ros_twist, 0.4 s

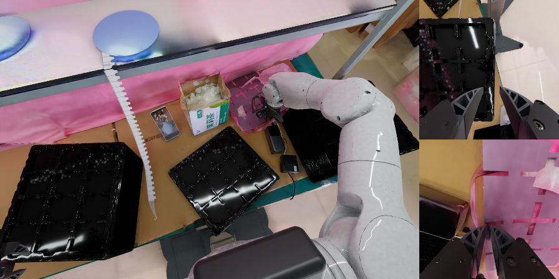R 492 -383 41, 4 -13 -99, 96 26 0, 7. L 172 506 303, -2 -1 -100, -96 26 1, 41. Camera 121 32 872, 38 -12 -92, -29 -96 0

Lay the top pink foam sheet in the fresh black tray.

right_twist: {linear: {x: -0.002, y: 0.008, z: 0.127}, angular: {x: 0.00, y: 0.00, z: 0.00}}
right_gripper: {position: 0.000}
left_twist: {linear: {x: 0.000, y: 0.000, z: 0.000}, angular: {x: 0.00, y: 0.00, z: 0.00}}
left_gripper: {position: 0.042}
